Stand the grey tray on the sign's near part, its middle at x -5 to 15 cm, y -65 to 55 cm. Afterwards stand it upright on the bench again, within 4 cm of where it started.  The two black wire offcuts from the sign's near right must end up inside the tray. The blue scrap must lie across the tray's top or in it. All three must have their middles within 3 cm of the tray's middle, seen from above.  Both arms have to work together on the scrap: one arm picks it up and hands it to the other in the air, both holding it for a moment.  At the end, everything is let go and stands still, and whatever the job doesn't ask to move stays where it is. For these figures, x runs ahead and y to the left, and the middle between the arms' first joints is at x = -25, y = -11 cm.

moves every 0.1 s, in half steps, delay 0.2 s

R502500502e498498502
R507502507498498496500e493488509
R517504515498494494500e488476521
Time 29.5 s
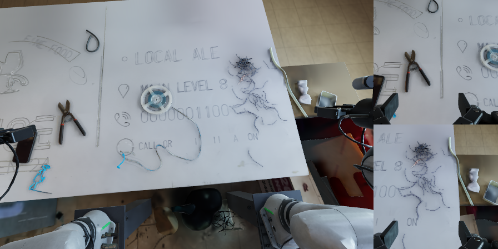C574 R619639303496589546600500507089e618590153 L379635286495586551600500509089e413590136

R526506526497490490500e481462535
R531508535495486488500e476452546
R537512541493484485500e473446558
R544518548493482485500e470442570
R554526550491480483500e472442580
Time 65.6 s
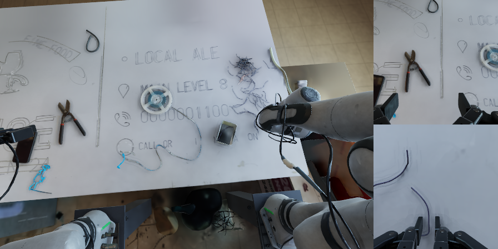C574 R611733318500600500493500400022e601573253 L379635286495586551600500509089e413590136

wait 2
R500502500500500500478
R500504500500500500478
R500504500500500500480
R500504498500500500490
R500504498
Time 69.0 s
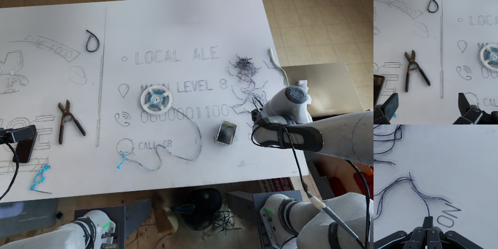C574 R589720311500600500550500413002e604565237 L379635286495586551600500509089e413590136

R455502488500464500497
R453502486500464500497
R453504486500466500497
R455504488500466500497
R455504490500464500497
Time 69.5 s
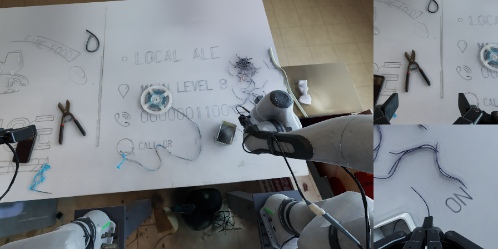C574 R576720307500600500575500434002e601566236 L379635286495586551600500509089e413590136

R453502490500464500497
R455504488500468500497
R461504489500472500497
R472504494500478500497
R478502496500484500497
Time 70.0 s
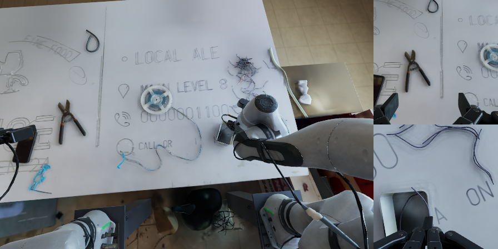C574 R565720303500600500591500459002e598566236 L379635286495586551600500509089e413590136

R480502496500486500497
R482502497500488500497
R484502499500490500497
R486502499500492500497
R484504497500492500497
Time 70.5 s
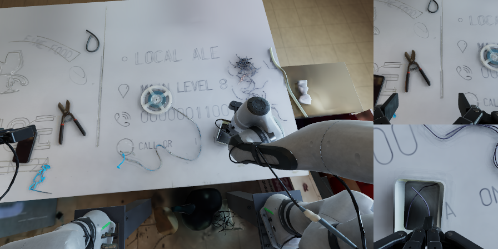C574 R559721301500600500596500473002e596566236 L379635286495586551600500509089e413590136

R484504497500490500497
R492502499500494500497
hold
hold
hold
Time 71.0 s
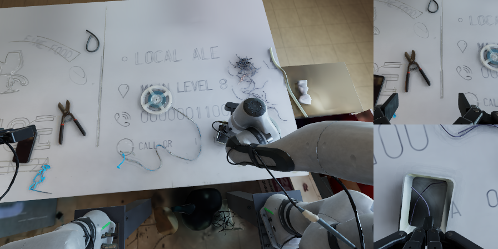C574 R556721301500600500598500480002e595566236 L379635286495586551600500509089e413590136

hold
R500508502
R500514502
R498518502
R498516502500498500497
R498514502
R500514502
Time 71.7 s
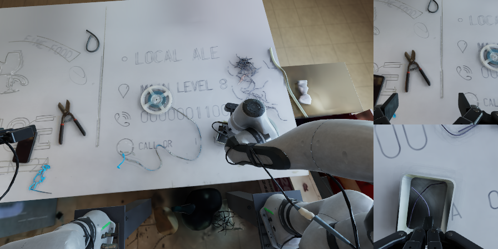C574 R557723301500600500598500480002e594567238 L379635286495586551600500509089e413590136

R500516502
R500516500
R498516502
R498514502500498500497
R498514502
